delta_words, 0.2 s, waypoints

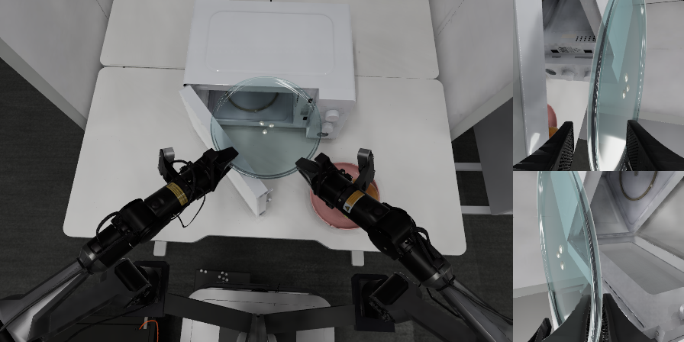R 95 668 234, -61 42 67, 28 91 -32, 8. L -64 665 247, 66 38 65, 30 -92 23, 39. Camera 1000, -1 95 31, 100 1 0

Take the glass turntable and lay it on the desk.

R close 8 L right 1 down 7 away 1 tipaway 0 open 1
